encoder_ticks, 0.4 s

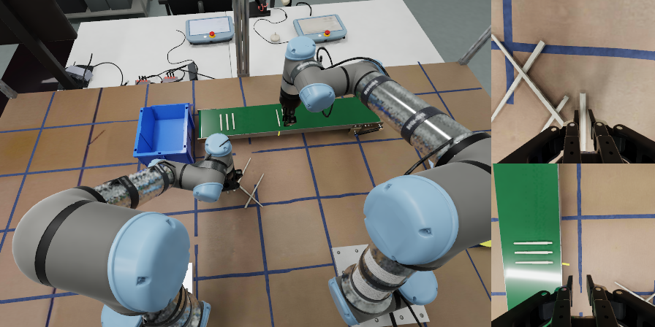R joints 101 -75 92 -109 -91 101, 563 -138 196, 0 0 -100, -100 -1 0, 22. L joints -108 -106 -125 -38 91 -203, 406 109 24, 0 0 -100, -10 99 0, 16. Camera 9 54 946, 46 -3 -89, -10 -100 -2
3192,1200,3093,805,1014,3202,22,816,846,620,1619,3088,-267,16

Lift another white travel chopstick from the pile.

3192,1200,3093,805,1014,3202,22,816,836,618,1630,3087,-266,16
